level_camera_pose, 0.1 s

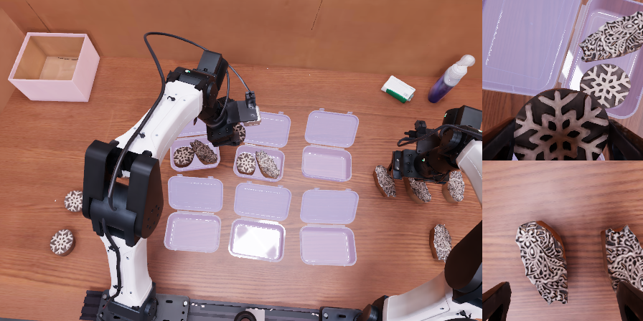R 427 709 288, 1 98 20, 99 1 -11, 71. L -13 681 386, 39 91 9, 13 5 -99, 59. Camera 803, 1 91 41, 100 -1 0
R607677322501598520599501489071 L497670346539591509513505401059

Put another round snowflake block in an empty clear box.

R618675323504597523599500483072 L508668345541591510514505401019
